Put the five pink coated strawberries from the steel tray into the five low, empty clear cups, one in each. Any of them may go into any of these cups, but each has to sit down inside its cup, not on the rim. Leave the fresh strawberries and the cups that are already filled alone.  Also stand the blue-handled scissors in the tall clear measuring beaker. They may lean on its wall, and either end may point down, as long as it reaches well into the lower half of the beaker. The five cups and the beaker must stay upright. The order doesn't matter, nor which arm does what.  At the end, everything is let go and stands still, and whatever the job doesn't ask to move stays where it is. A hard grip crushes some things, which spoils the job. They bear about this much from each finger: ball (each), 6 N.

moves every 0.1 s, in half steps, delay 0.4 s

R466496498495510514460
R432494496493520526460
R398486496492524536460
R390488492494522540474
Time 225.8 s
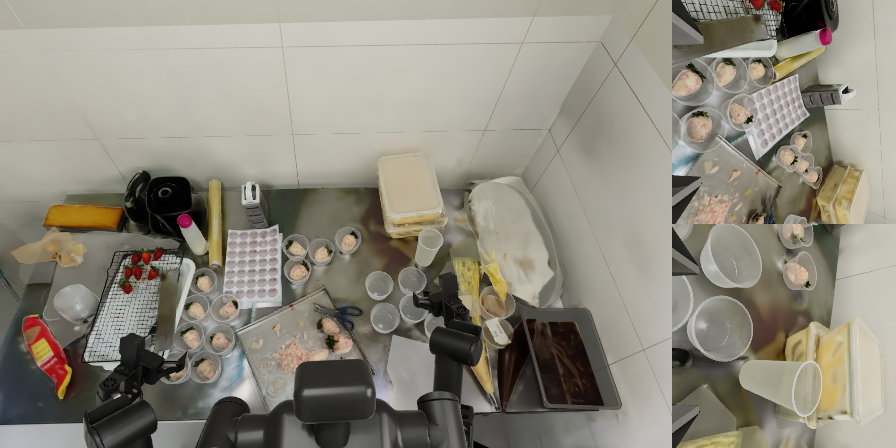C556 R574806393476558578595500530107e568802280 L388774336528558577594500465107e402782233

R428486498497514526487
R435492484490526529494
R405494473484532541500e510502467
R392496464476520529500
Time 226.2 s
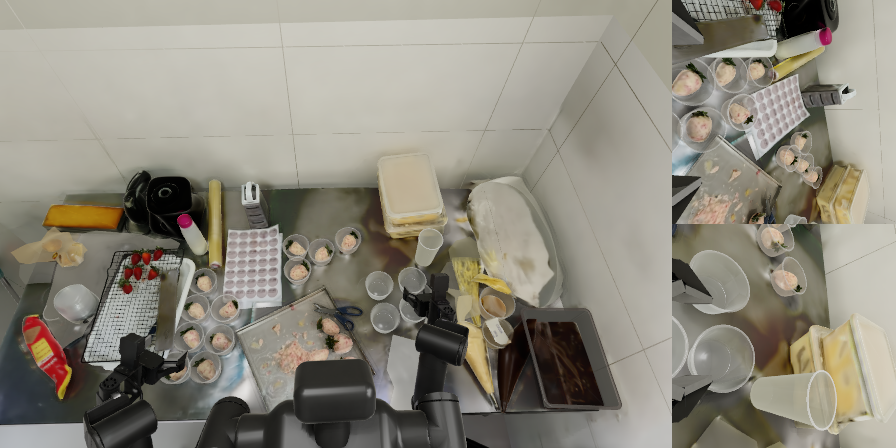C556 R557806392474558578596522515061e558804283 L388774336528558577594500465107e402782233

R381498449467508518500e509498517
R379498441462488502500
R381498439459470484500e543480583
R385500437460454470500e588466599
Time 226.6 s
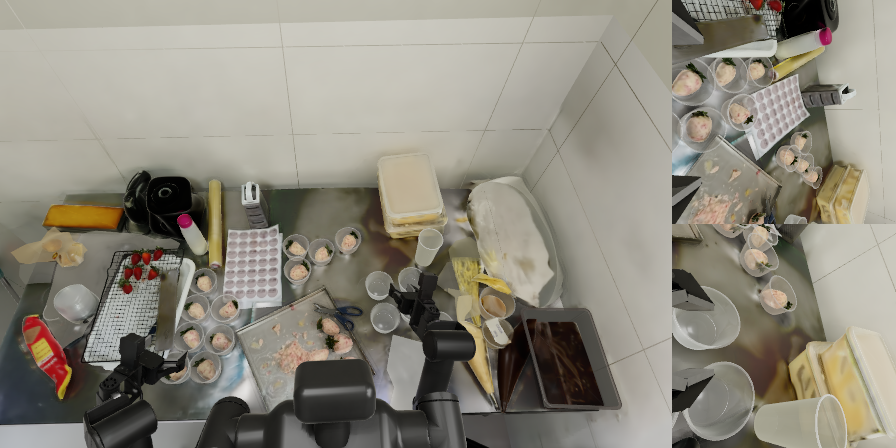C556 R548806392475557578595531508056e558804283 L388774336528558577594500465107e402782233

R393506438460446462500e632444616
R405516436458442456500e659414631
R420532435459444450500e646386643
R437538444465450452500e596376640
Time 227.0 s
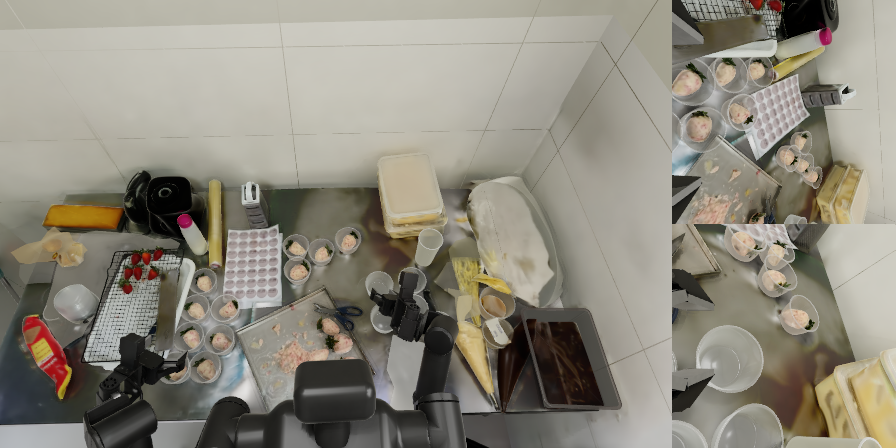C556 R531806386470569566594531510056e565800291 L388774336528558577594500465107e402782233

R442528459474456458500e535384628
R445524473480460465500
R443524477482460469500
R441532479480460471500
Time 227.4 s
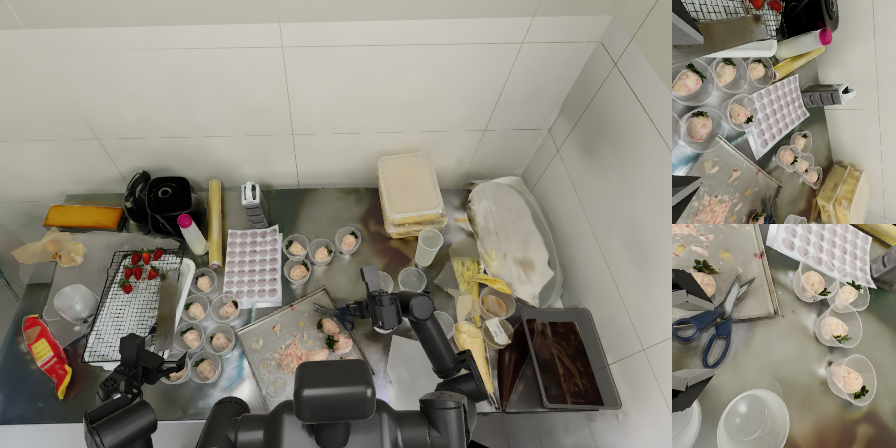C556 R512809374471589535591514539056e582786313 L388774336528558577594500465107e402782233

R445538483480462471500
R453542487482466471500e400432562
R457540489483468475500e397434550
R482520501493482484500
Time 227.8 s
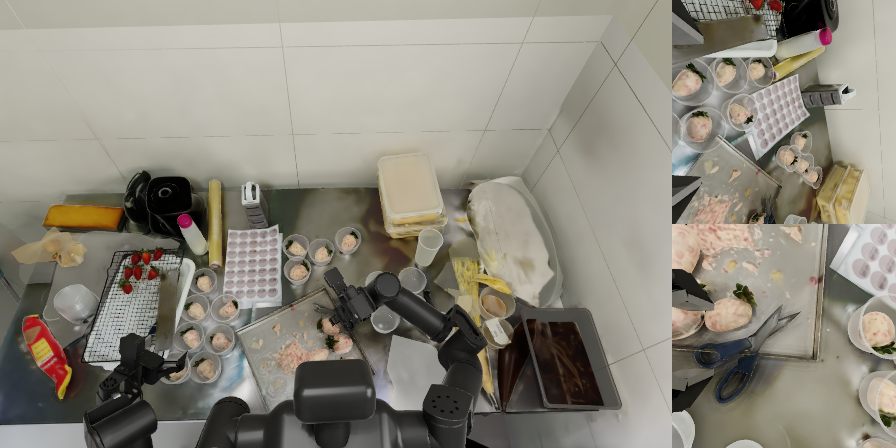C556 R500815368485598513578504563056e576768333 L388774336528558577594500465107e402782233

R496506504500496494500
R504500504
R502500500
hold
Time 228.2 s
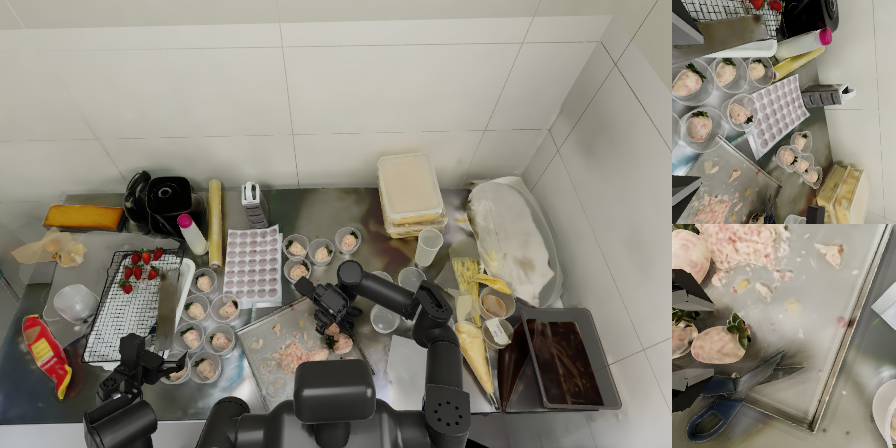C556 R492822365500600500563500577056e561759343 L388774336528558577594500465107e402782233

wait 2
R504514504500494500500
R507526510500488500500
R502530504498492500500
R496528498e496492504
R496524496e504482508
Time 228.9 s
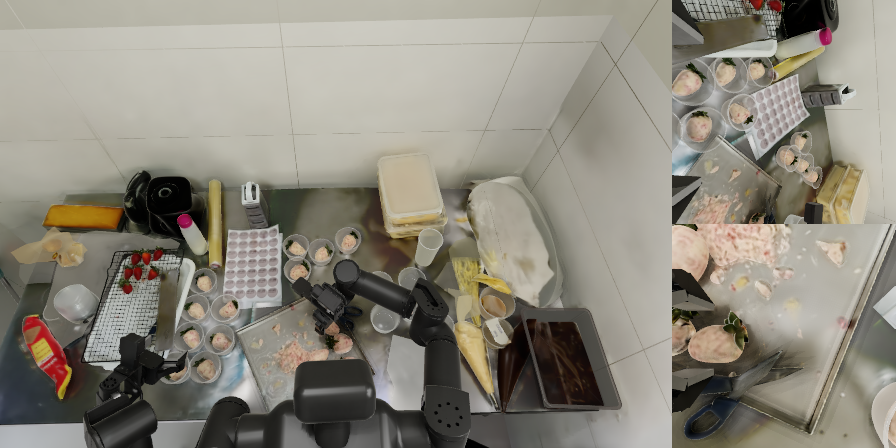C556 R493824366500600501562499578056e558758343 L388774336528558577594500465107e402782233

R504516504
R504510502502500498490
R500504498500500500490
R500502500500500500487e505472510
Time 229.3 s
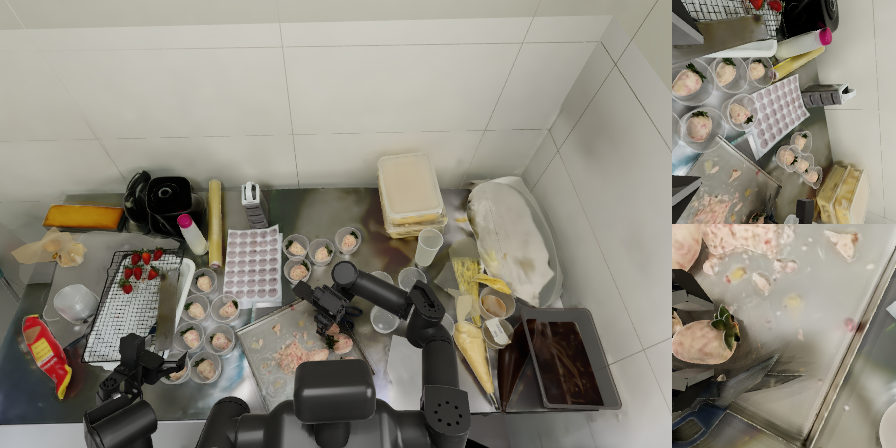C556 R493829366500600499559501581056e557759343 L388774336528558577594500465107e402782233

R500502500500500500491e505466512
R506496506502498498494
R504498502
hold
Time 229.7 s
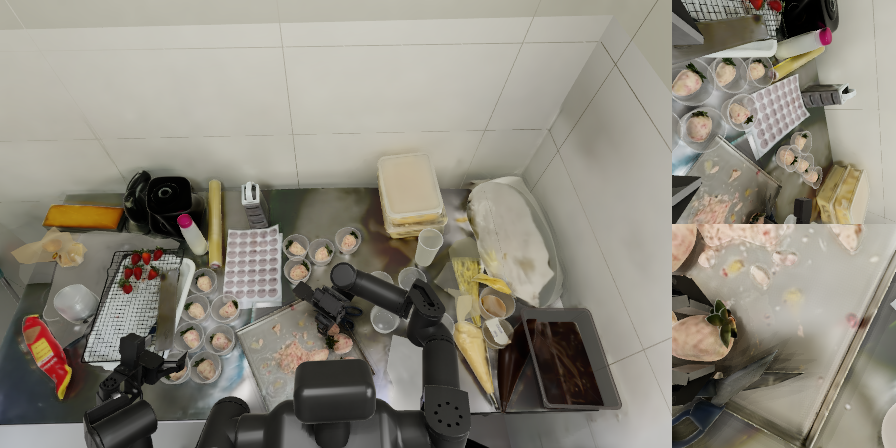C556 R492831365499600499560501580046e557757343 L388774336528558577594500465107e402782233

hold
hold
hold
hold
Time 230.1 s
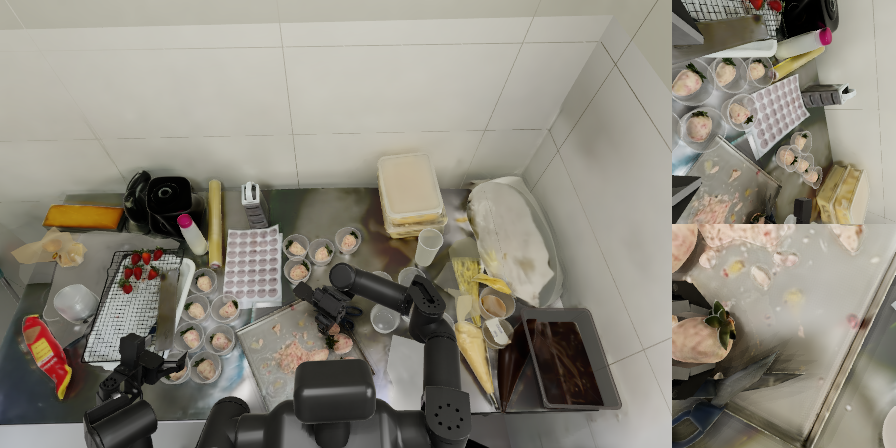C556 R493831366500600500559500581042e558755344 L388774336528558577594500465107e402782233

R496466506
R491430512
R526410528
R562410532e553416513
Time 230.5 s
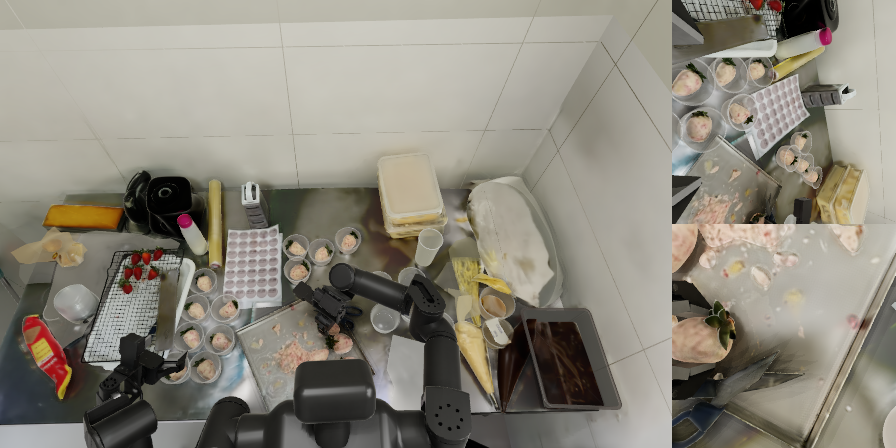C556 R493831366500600500559500581042e558752345 L388774336528558577594500465107e402782233

R597442548e568436504
R611468558504498498500
R617490561
R611496560500500502500
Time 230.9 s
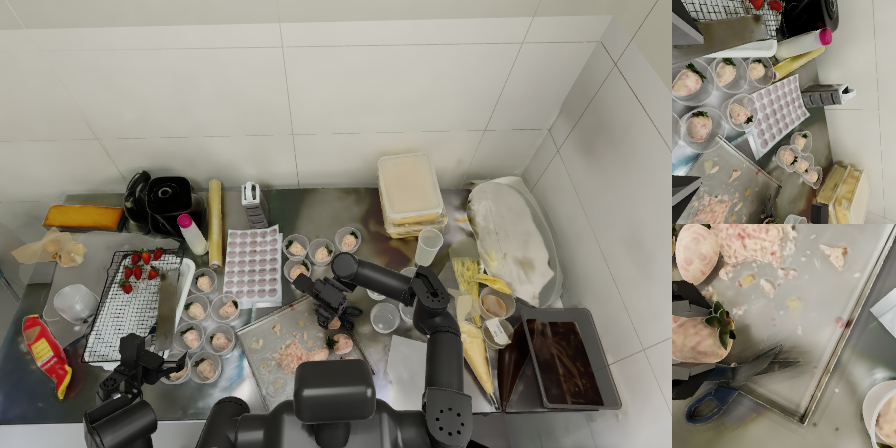C556 R498815369499600498559502581042e563745347 L388774336528558577594500465107e402782233

R611494560
R617492563500496498500e557452483
R624494565e555448479
R630494570e551446477
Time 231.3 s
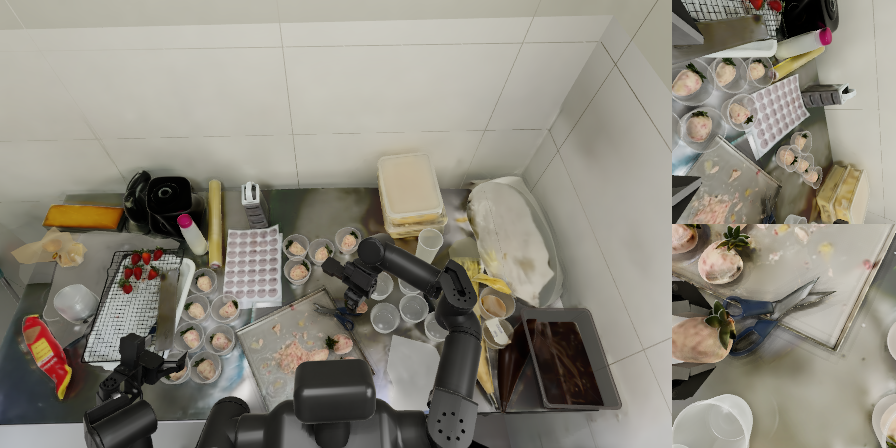C556 R521812382500600500559501581042e575736345 L388774336528558577594500465107e402782233

R638500570502498498500e545454477
R631508562
R602514546500500496500
R580516537
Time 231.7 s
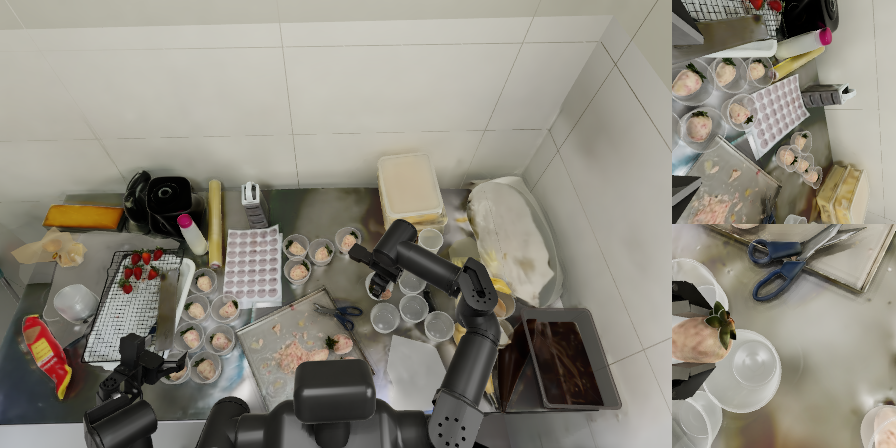C556 R543812394499600499557501582042e585729343 L388774336528558577594500465107e402782233

R541510520
R516502505
hold
hold
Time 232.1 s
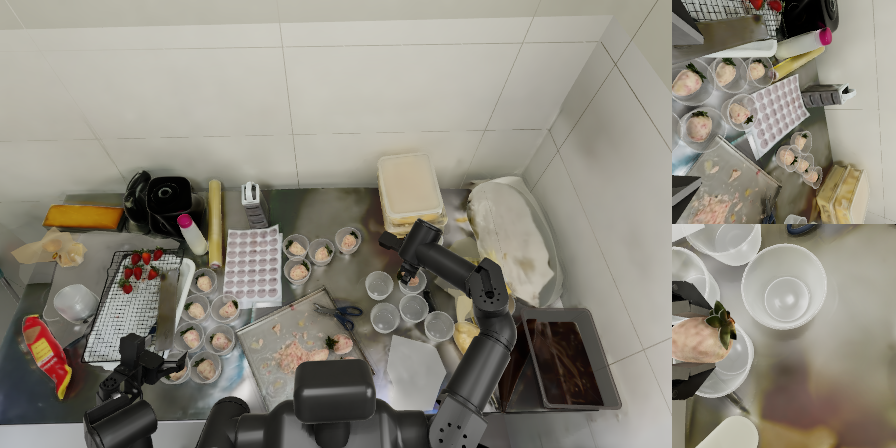C556 R564814405500600500555500583042e590724340 L388774336528558577594500465107e402782233

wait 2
R500526500
R500552500
R498566496
R496562498
R496548498
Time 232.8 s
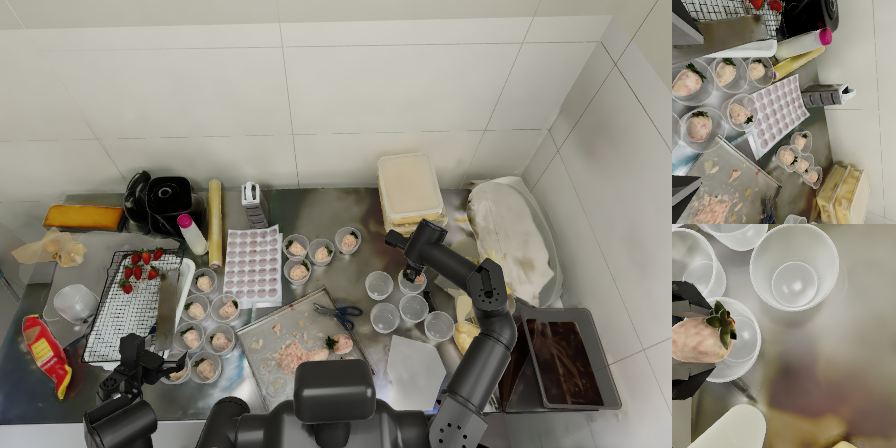C556 R566815406501600501556499583042e590726340 L388774336528558577594500465107e402782233

R498536498
R498516500500498500506
R498504500500498500506
R498500500500500500505
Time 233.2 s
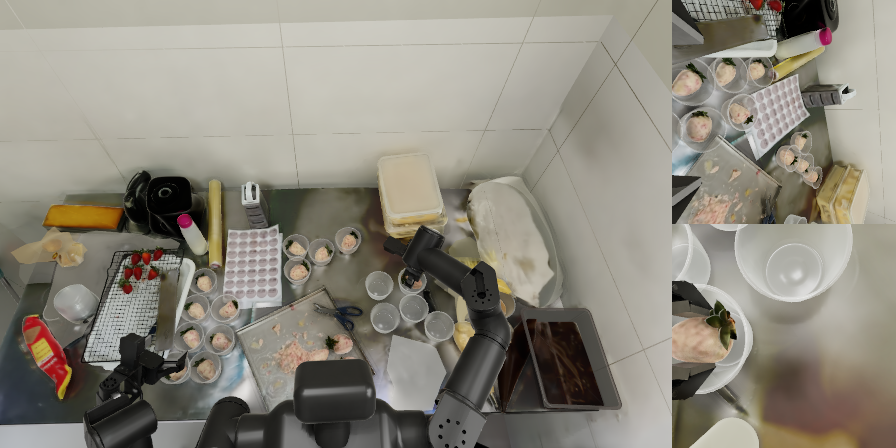C556 R566827406501600500556500583042e588731341 L388774336528558577594500465107e402782233

hold
hold
hold
R500480500
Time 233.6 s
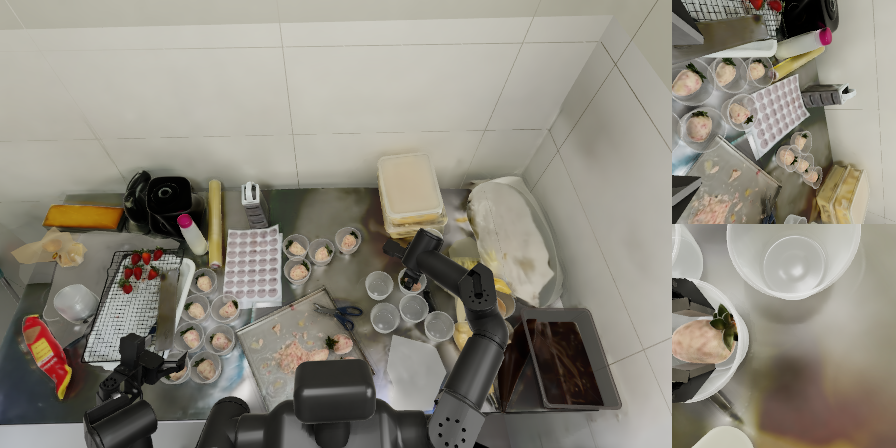C556 R566829406501600500556499583046e588733341 L388774336528558577594500465107e402782233

R500458500
R496434498
R494422492500498502500
R466442458500488502517
R444468425502482500517
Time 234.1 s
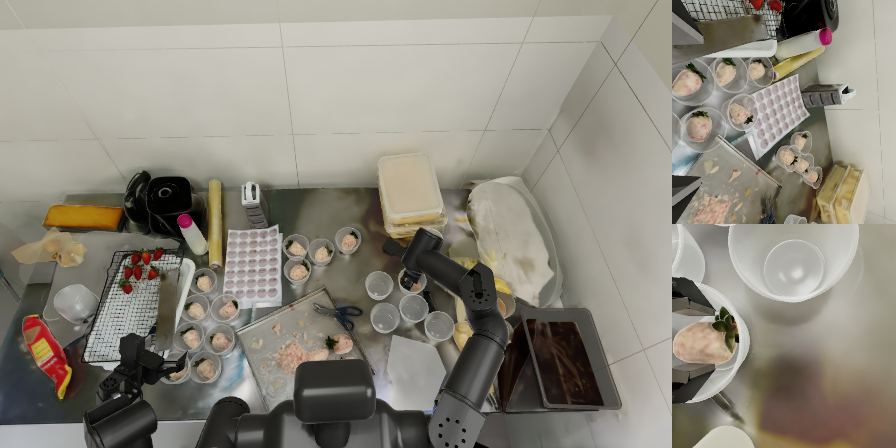C556 R566825406501600500556500583047e589730340 L388774336528558577594500465107e402782233

R427488404500480500511
R427492406500482500500
R427498404500480502500
R427500404498480502500
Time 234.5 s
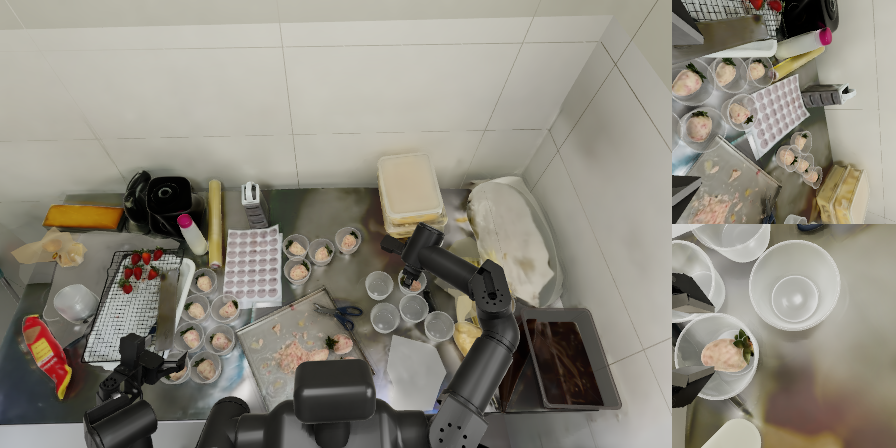C556 R559815397501600500550500586060e593724338 L388774336528558577594500465107e402782233

R427500404498480502500
R425500406500480502500
R425502404500480500500
R425502404498480500500
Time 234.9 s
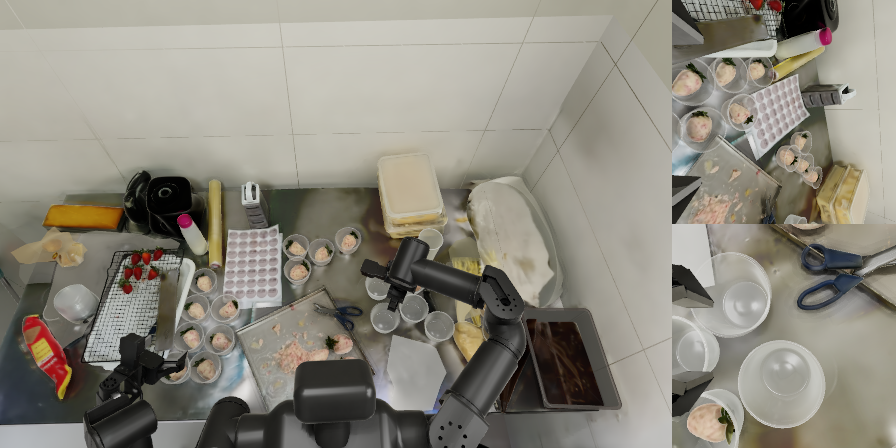C556 R545814377501600500539499592062e595726337 L388774336528558577594500465107e402782233

R427502404498480502500e459478524
R429504406500480500500e450462525
R439520412502480498500
R439536414500478498500
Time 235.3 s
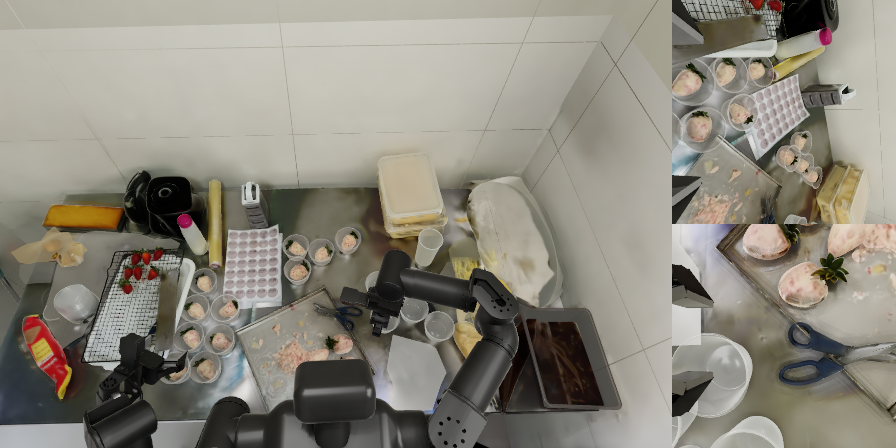C556 R529813357501600500525500597062e591729339 L388774336528558577594500465107e402782233

R456546431498482498500
R471550452498486500500
R487532475498494500500e480510507
R497512488e490494503
